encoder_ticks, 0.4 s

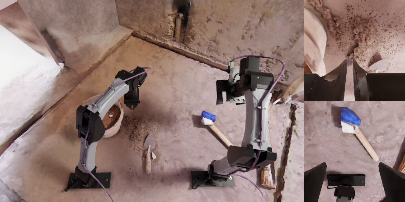R joints -10 86 110 -88 -4 -9, 272 -352 303, 44 0 -90, 0 -100 0, 87. L joints -33 120 118 -80 -10 -33, 346 98 154, 21 6 -98, 2 -100 -6, 10. Camera -161 -7 965, 56 0 -83, -1 -100 -1
1931,3027,3294,1048,1997,1945,87,1673,3414,3392,1141,1937,1675,10

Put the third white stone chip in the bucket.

1931,3027,3294,1048,1997,1945,87,1793,3272,3312,1147,1984,1807,0
